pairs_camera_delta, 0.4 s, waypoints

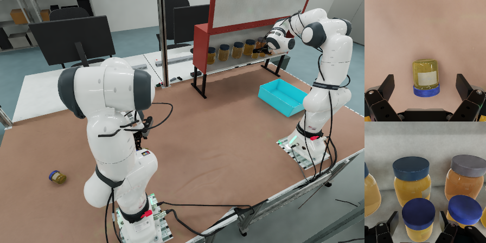R 622 -583 1578, -28 -23 93, 95 -21 23, 71. L -224 136 1099, 19 73 65, -16 68 -71, 88. Camera 950, 1 -73 -69

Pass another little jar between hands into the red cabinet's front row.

R: position x=-100 y=+72 z=-117 rotation rx=-3.4 ry=-9.5 rz=-14.4 grip=+17 | L: position x=+0 y=+0 z=+0
